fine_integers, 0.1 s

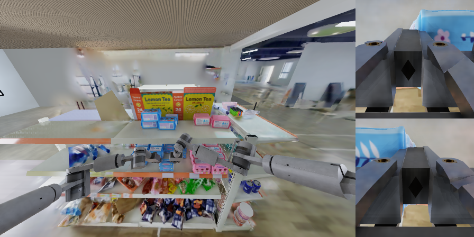R 694 47 95, 47 12 -87, 6 -99 -11, 0. L 693 176 97, 50 -15 -85, -7 -99 13, 0. Base. Camera 96 -1 792, 90 2 -43, 1 -100 -1
69431,4673,9474,-29318,-465,-7379,0,69301,17614,9740,28938,-489,7883,0,0,0,0

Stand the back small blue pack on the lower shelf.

69754,4842,9571,-29276,-480,-7418,0,69599,17397,9752,28892,-543,7896,0,10,-4,2
